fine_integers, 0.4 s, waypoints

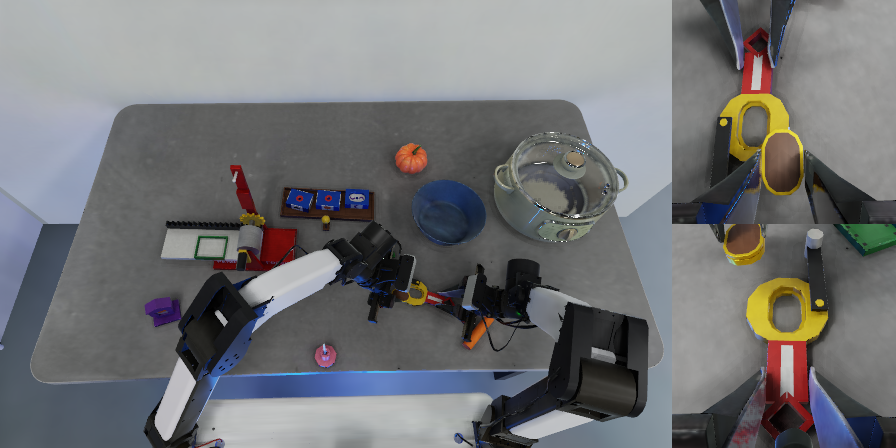R 274 -244 15, 28 70 -66, 93 -36 1, 25. L 280 -142 53, -8 -58 -81, -95 30 -12, 26. Camera -2 3 914, 47 -1 -88, -3 -100 0
27412,-24416,1531,-20603,-14165,-9446,2528,27968,-14203,5331,15192,-21660,6210,2552

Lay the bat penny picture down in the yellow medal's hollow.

27328,-24549,1343,-20722,-14198,-9315,0,29641,-16249,4948,14189,-21448,6757,0
